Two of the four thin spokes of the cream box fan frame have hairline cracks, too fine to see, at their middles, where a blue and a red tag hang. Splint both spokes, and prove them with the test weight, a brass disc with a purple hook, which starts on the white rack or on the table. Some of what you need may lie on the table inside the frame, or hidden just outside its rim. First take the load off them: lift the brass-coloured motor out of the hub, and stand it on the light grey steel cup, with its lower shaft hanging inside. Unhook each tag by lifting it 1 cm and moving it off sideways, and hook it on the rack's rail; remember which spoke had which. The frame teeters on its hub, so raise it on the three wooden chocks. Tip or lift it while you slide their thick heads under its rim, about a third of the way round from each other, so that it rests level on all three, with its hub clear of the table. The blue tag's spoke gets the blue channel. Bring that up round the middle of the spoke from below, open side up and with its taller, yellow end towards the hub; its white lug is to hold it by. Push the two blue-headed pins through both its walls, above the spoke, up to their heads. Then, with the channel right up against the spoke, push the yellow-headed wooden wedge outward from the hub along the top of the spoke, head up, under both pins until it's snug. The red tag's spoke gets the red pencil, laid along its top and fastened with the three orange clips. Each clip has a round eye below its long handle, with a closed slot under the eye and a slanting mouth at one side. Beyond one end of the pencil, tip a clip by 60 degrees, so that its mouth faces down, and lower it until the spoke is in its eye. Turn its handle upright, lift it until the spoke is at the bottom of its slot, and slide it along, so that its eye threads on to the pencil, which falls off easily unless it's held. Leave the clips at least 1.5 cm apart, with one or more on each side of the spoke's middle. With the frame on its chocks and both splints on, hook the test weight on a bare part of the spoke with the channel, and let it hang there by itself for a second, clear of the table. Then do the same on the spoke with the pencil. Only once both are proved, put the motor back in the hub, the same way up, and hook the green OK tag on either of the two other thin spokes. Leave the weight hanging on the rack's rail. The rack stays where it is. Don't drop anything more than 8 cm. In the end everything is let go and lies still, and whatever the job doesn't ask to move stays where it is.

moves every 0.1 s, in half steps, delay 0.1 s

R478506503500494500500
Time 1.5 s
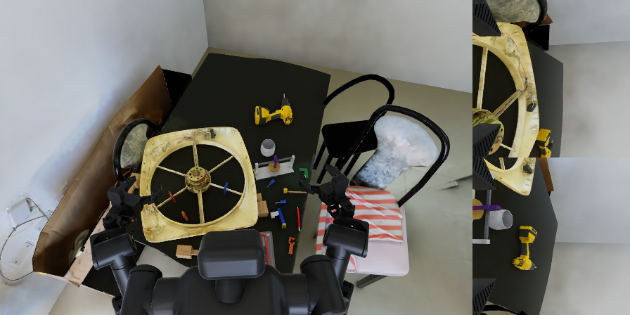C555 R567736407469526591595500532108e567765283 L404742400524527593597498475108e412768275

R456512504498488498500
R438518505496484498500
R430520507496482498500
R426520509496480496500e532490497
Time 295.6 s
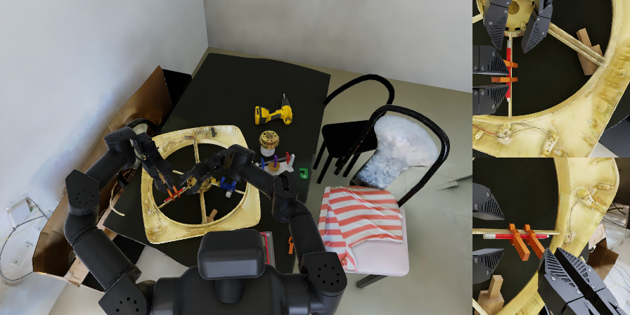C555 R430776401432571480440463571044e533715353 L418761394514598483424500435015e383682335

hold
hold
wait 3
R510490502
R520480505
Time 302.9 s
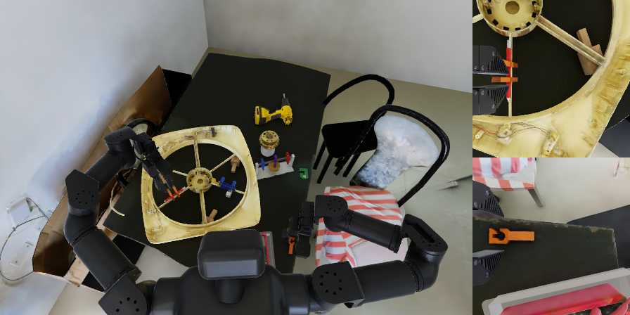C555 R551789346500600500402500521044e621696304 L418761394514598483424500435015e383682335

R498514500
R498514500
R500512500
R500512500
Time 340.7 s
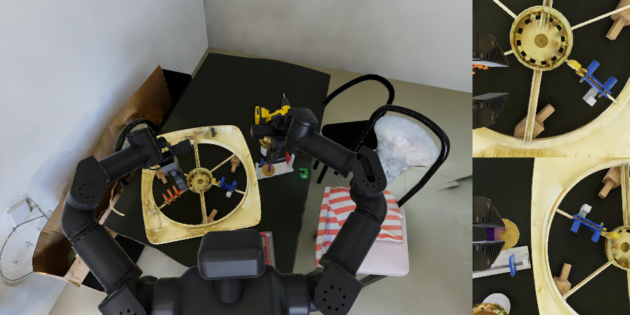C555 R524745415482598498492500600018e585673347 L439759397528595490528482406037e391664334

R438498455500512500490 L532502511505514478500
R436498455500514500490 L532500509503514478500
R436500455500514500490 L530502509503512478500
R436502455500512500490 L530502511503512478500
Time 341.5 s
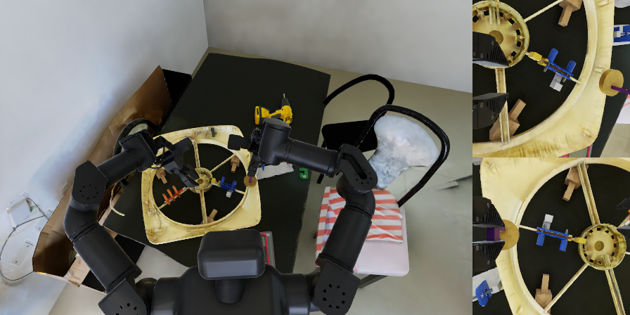C555 R503745400482598502512500599018e576674351 L451758401552585488505483402037e388674336

R459500474500506500490 L516504507503508488500
R461502476500508500490 L516502507503508488500
R451510466500514500490 L528498509503510482500
R432512451498514504490e449508516 L532502509503512478500
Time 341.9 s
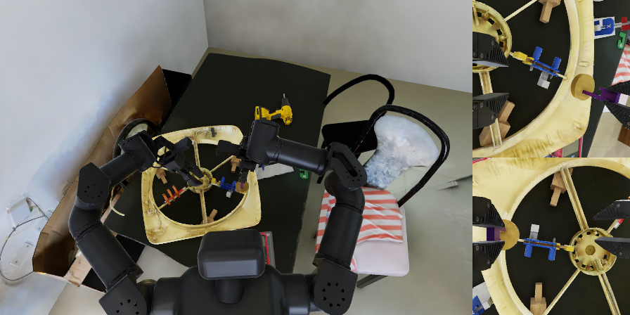C555 R494746393483598505521499598018e569675354 L456758402560579485496485401037e389680338

R457506472498508504490 L520504507503508486500e504534508
R467518483500510500490 L520504507503508486500
R459536476500514500490e470494505 L530498509503512478500
R450542462496512502490e472480501 L530502511503512478500
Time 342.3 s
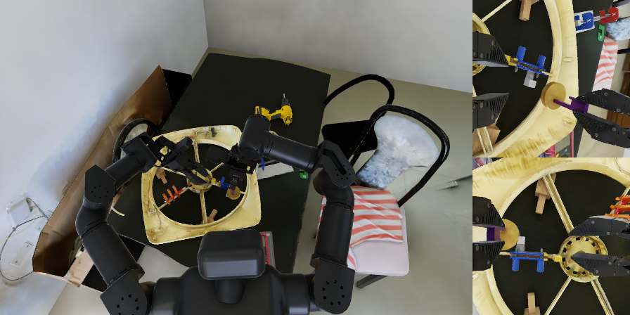C555 R484749386480598505528501596018e562677355 L461758404568571482486488402037e392688341

R477552485500510498490 L537504514503514476500
R490560496502506498490 L545500516505516472500
R494546492 L530506511503510482500
R496542490e496496500 L526506511503508482500
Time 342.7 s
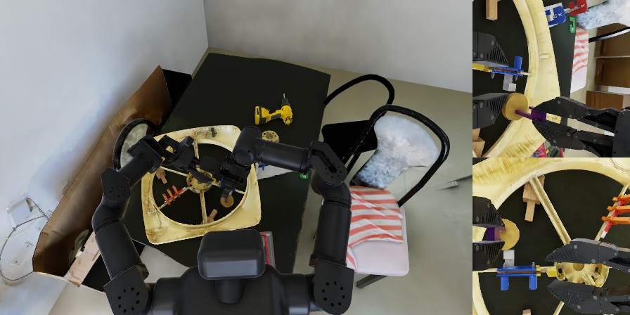C555 R481757385481598507533499594018e560677356 L468758406576561476475494403037e399697346

R498540498e498494500 L531498513505512478500
R506540498 L534506511503512480500
R502526498 L518506511500504490500
R500522498 L504506508
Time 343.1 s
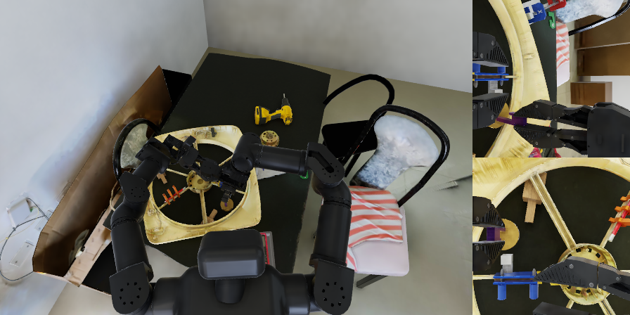C555 R481765384482598507533500594018e560678356 L474758407581551470466499406037e409707349

R500522500 L498500504
R500524498
R500522496e496498500
R500520498e496496500
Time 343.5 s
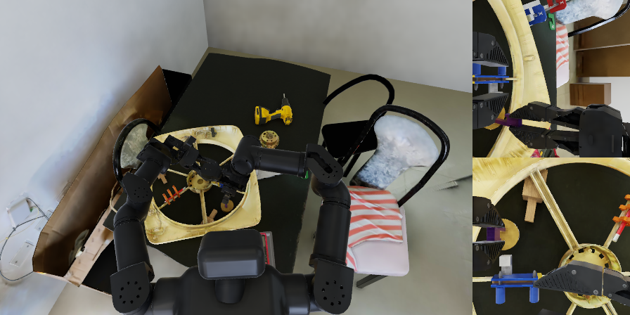C555 R480768384481598506533500594018e560679356 L474758408581551471467500406037e411709349

R502518500
R498518498
R498514496
R498508498
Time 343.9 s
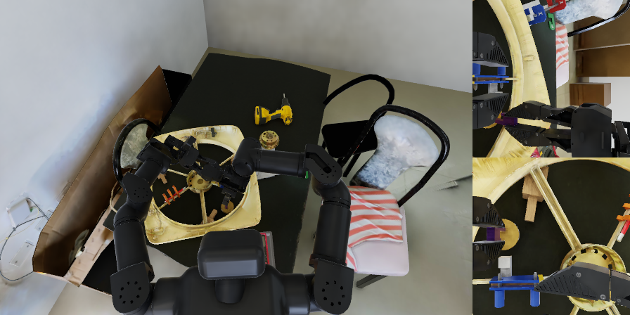C555 R481770384481598507533500594018e560679356 L474758408581551471467500406037e411709349

R498504498
R498504498
R498504498
R498504498
R498504498
R498504498
R498504498
R498504498
hold
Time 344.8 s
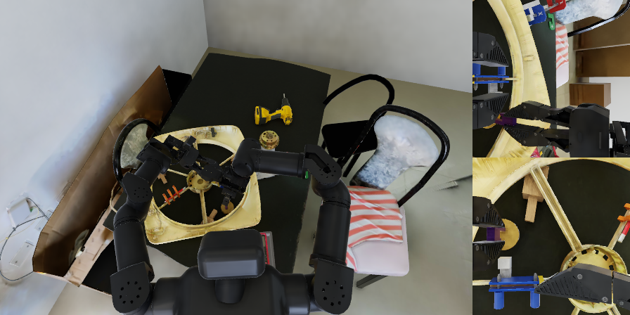C555 R481771384482598507533500594018e560679356 L474758408581551471467500406037e411709349

hold
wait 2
R504500504
R506502506
R508502508498500498490
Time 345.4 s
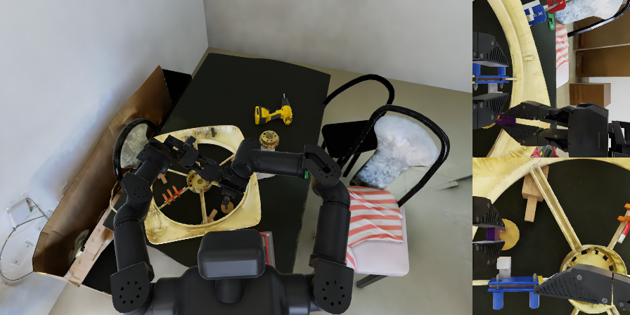C555 R481771384481598507532500595018e560680356 L474758408581551471467500406037e411709349

R512502511
R511500513
R512500511
R513500513
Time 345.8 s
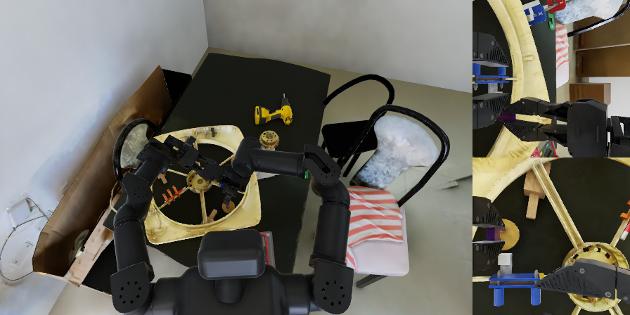C555 R482772386482598506532500595018e560680356 L474758408581551471467500406037e411709349

R514498511
R514498509
R514498511
R514498511
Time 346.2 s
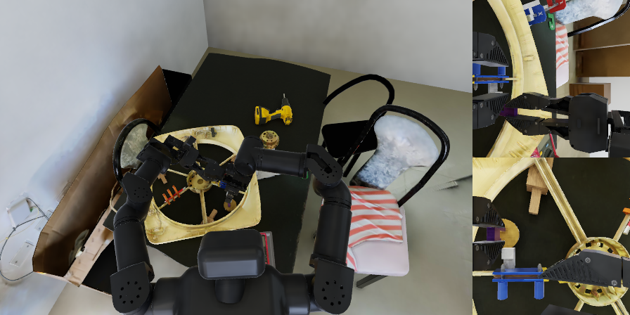C555 R484772387482598506532500595018e561680356 L474758408581551471467500406037e411709349

R514498511
R515498513
R514498511
R514498511e504488496
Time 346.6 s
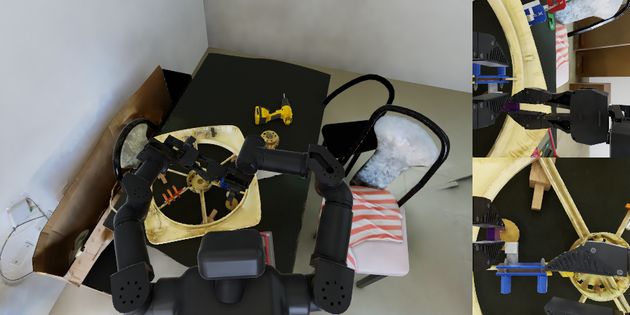C555 R486772389482598506532500595018e562679356 L474758408581551471467500406037e411709349

R514498511e504486496
R513498513
R511498513
R512498511
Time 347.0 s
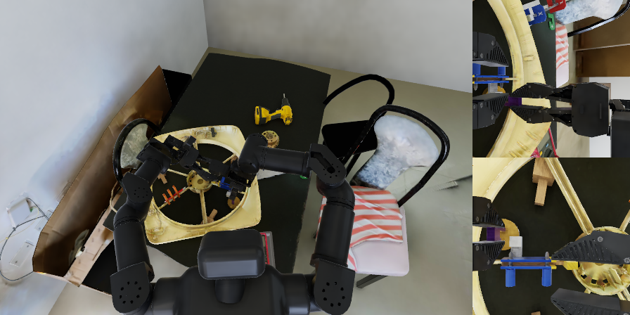C555 R488772391483598506532500595018e563678356 L474758408581551471467500406037e411709349

R512498511
R511498513
R511498513
R511496513
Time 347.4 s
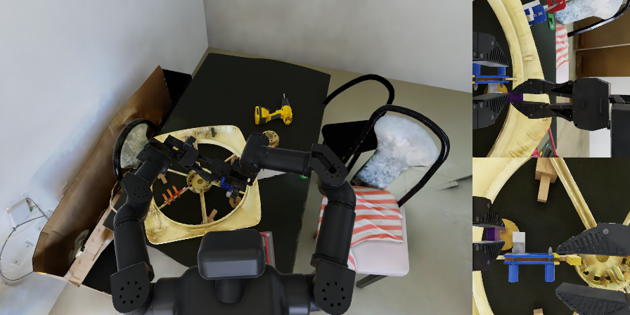C555 R490772392483598506532500595018e564678355 L474758408581551471467500406037e411709349

R511496515
R509496516
R509498516
R507498514
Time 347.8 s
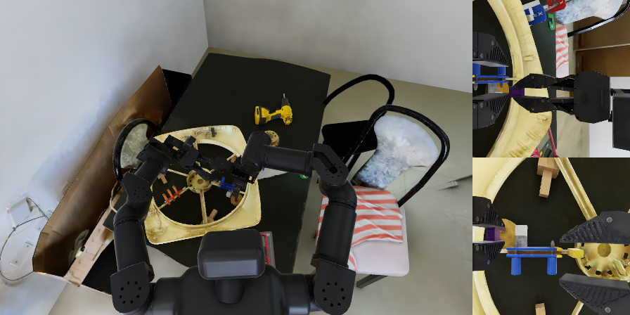C555 R492772395483598506532500595018e565678355 L474758408581551471467500406037e411709349

R507498516
R507496516
R505496516
R505498514
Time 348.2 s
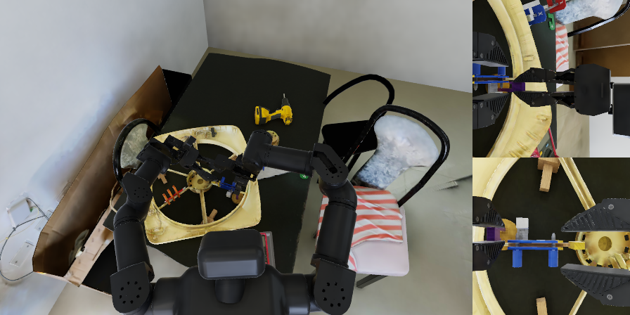C555 R493772397482598505532501595018e565678355 L474758408581551471467500406037e411709349

R505498514
R505498514
R505498516
R505498514
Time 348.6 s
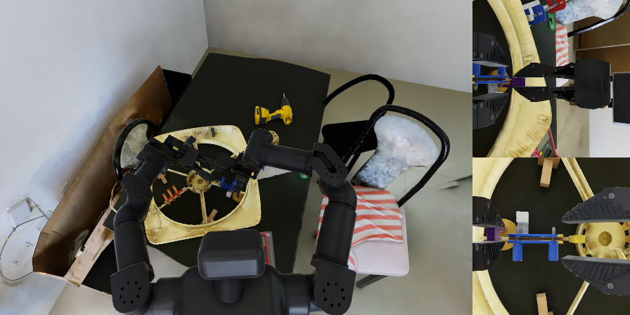C555 R494772399482598506532500595018e564678355 L474758408581551471467500406037e411709349

R504496510
R500496506
R500496504
hold
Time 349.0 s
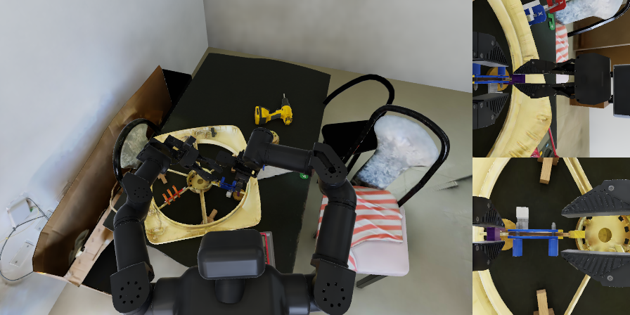C555 R494772401482598506532500595018e564678355 L474758408581551471467500406037e411709349

hold
R500500502
hold
R500506502
R500510502500502498490
R502512502
R502510500
R502512500
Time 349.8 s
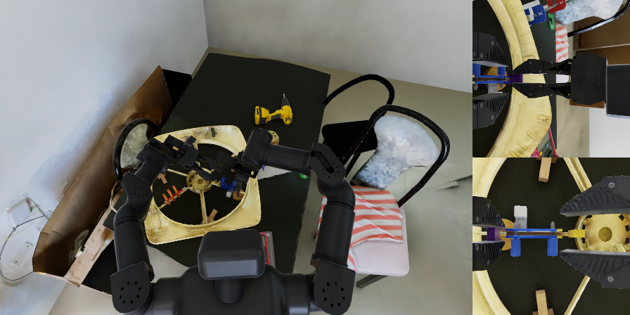C555 R494774401483598506533500594018e563678356 L474758408581551471467500406037e411709349

R502512502500500498490
R500508502
R500500500
R500500500
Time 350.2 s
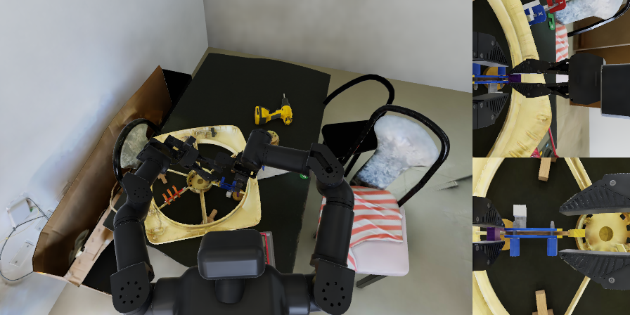C555 R493774401483598506533500594018e563679356 L474758408581551471467500406037e411709349

hold
hold
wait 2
R502502500500500500514
R502502500500500500513
